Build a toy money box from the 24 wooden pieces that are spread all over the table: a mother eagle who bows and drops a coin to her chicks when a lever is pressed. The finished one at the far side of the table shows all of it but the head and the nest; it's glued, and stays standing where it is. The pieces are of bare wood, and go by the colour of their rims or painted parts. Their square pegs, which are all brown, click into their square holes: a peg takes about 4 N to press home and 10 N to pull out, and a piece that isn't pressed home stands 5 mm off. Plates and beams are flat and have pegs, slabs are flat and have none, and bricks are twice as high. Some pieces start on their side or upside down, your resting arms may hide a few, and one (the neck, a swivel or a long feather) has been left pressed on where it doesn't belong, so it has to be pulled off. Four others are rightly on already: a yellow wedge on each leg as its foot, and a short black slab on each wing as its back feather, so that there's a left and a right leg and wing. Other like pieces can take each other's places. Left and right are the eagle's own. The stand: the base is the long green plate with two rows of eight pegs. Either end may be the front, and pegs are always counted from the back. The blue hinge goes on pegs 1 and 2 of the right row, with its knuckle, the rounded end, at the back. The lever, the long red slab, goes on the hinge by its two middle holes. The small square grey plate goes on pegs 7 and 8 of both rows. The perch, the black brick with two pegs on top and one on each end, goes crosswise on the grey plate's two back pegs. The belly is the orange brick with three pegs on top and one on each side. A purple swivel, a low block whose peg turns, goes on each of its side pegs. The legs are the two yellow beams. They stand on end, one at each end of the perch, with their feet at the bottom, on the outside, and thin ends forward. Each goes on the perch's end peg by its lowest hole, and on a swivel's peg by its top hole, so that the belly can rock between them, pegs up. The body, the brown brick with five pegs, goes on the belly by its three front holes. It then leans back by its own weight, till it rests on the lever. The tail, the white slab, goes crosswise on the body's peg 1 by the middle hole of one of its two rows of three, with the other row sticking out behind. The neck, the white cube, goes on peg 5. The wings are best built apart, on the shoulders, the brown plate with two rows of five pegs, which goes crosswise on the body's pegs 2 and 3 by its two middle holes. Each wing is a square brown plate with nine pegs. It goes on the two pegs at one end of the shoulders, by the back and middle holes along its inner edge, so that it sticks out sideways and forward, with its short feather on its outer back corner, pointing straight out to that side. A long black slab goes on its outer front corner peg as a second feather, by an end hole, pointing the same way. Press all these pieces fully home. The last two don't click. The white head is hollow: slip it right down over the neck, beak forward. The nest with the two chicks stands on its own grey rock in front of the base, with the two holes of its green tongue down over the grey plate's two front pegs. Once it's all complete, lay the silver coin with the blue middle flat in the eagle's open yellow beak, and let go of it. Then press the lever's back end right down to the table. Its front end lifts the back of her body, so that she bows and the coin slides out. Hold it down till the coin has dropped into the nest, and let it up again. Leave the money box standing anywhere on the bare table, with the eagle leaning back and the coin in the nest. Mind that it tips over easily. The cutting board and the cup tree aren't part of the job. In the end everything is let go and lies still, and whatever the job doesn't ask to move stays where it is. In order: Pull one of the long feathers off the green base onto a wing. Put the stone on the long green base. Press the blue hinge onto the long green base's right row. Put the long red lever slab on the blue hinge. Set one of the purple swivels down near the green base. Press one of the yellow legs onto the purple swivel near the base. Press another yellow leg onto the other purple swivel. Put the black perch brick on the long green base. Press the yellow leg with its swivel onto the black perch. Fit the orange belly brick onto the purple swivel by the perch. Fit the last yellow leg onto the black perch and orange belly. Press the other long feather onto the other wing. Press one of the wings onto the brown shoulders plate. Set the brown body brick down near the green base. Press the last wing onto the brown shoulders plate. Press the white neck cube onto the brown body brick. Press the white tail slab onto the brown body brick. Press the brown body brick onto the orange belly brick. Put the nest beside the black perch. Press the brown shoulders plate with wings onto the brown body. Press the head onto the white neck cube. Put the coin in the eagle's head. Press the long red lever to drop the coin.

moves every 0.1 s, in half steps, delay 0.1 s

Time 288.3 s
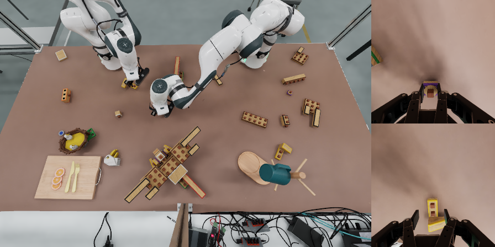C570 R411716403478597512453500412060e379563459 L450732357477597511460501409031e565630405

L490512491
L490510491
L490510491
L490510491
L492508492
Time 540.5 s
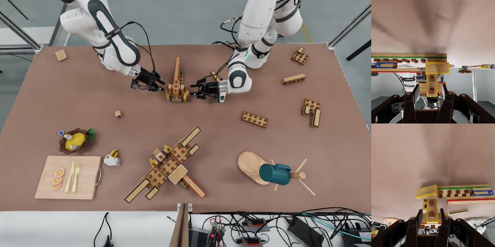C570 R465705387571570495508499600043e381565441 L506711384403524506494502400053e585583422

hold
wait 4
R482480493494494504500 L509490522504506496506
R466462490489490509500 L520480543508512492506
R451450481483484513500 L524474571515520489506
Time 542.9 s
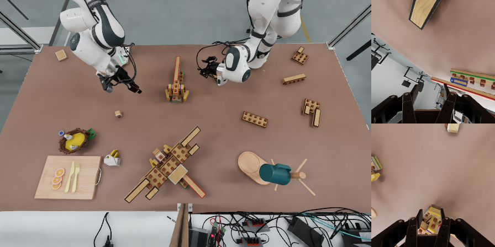C570 R432687369540592497449525582043e370562464 L524707432440550563451540422059e600570436

R442458491491472516500 L567476564503520474500
R437454485491468518500 L571476562499522472500
R431452482491464520500 L583478562498526468500
R444460489493472516500 L568480550497520474500
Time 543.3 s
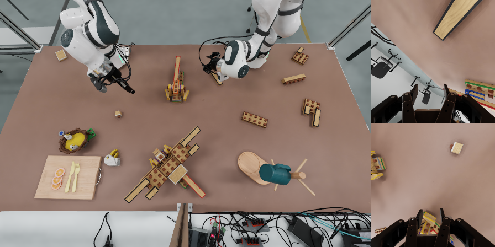C570 R423683366531595497434524571043e369563466 L533706439457557571447548430059e605567439

R439456485493470518500 L570480546493520472500
R431454484493464520500 L580482542492524470500
R444462491495472516500 L566484535493518476500
R439456487497468518500 L569484530487520475500
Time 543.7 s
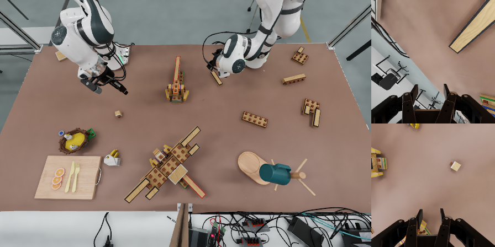C570 R415679362523597498423520560043e369563467 L541706444474563573445553435059e610566441

R433454484497464520500 L577488526483522473500
R446462491497470516500 L563488523485518477500
R441458487499468518500 L563488517481518477500
R433458484499464520500 L570490510477522475500
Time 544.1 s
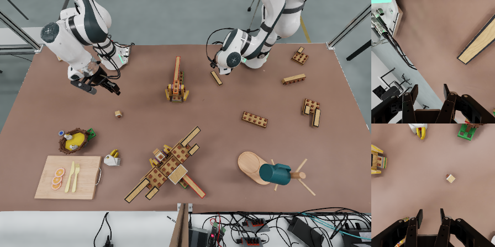C570 R406674357514599498411513544043e369563466 L550706446493571571444556439059e615564444

R446464489501472518500 L558492509481516479500
R445464485501470516500e508500500 L556492503477518481500
R443464485503468518500 L558494495471522480500
R454472490503474514500 L559498485465526480500
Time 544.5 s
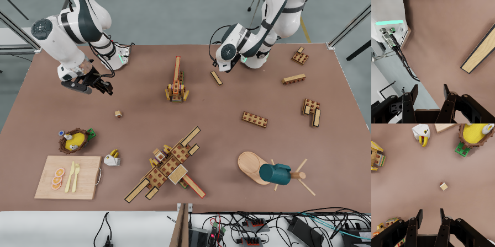C570 R397669354505600498405506530043e369563466 L557706445509577563442555440059e618563446

R474482497503484510500 L553498479459526482500e550492541
R492492502504492506500 L543498474457526488500e548494543
R498498506504496504500 L538498468454526490500
R500498508506498502500 L530500460452526496500
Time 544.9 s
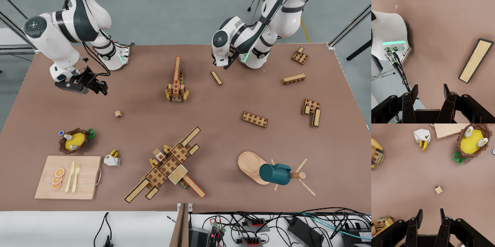C570 R393667352501600498402502522043e369563466 L562707442524585547438550440059e620563449

R498498506 L522500453452526500500
R498498504 L510502454452524504500
L502502458452524508500
L490504465453524514500
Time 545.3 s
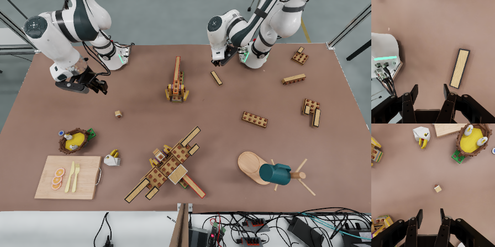C570 R393666353500600500402500521043e369563466 L561708435531594518427535442059e623562453

L484504469455526516500
L479510477457526520500
L481512483463522520500
L489512487471518519500
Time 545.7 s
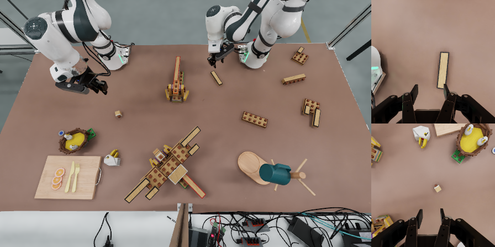C570 R393666353500600501402500521043e370563465 L555710431523597493416516449059e623562456

L501516486479510513500
L509518482486506509500
L513518481490502505500
L515520483492500506500
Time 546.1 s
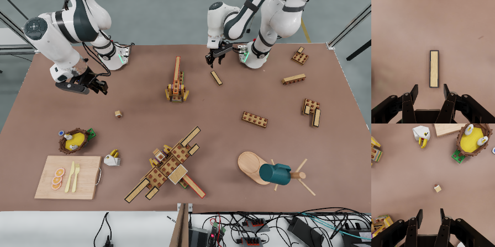C570 R393667353500600501402500521043e370563465 L551712431515597482411505455059e623562457

L515524485492498504500
L513526487492498504500
L513528489494498502500
L514522491
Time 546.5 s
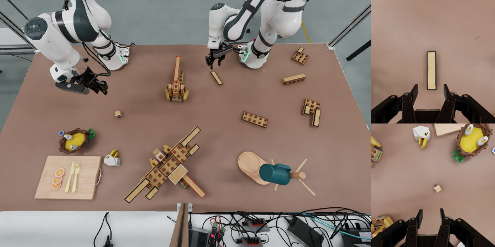C570 R393667353500600501402500521043e370563465 L550714430511597478409501457059e621563457

L516518491
L517512489
L515506489496494500500
L515504489496494500500
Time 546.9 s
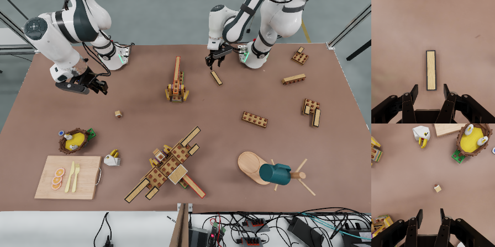C570 R393667353500600501402500521043e370563465 L550716430511597478409501458059e619563456

L515504489496496500500
L514504491
L512504495
L508502498
